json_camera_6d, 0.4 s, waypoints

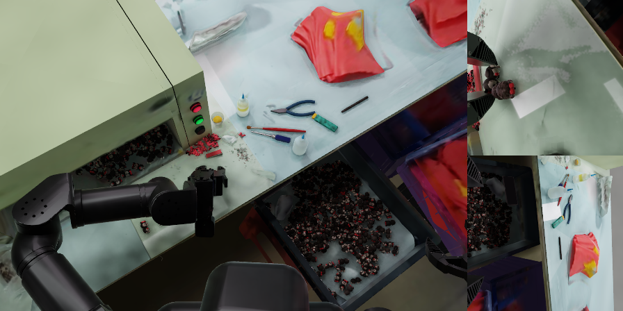R 469 164 942, -29 -48 83, 92 -36 12, 94. L -63 43 1198, 4 -24 97, -100 -4 4, 31. Camera 1142, -2 -38 -92
{"right": {"position": [0.469, 0.164, 0.942], "rotation": [-0.245, -0.798, -0.551, 0.924, -0.364, 0.116], "gripper": 0.094}, "left": {"position": [-0.063, 0.043, 1.198], "rotation": [-0.030, 0.971, 0.239, -0.999, -0.039, 0.036], "gripper": 0.031}}

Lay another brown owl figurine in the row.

{"right": {"position": [0.469, 0.164, 0.942], "rotation": [-0.245, -0.798, -0.551, 0.924, -0.364, 0.116], "gripper": 0.094}, "left": {"position": [-0.064, 0.032, 1.169], "rotation": [-0.034, 0.971, 0.238, -0.998, -0.044, 0.035], "gripper": 0.024}}
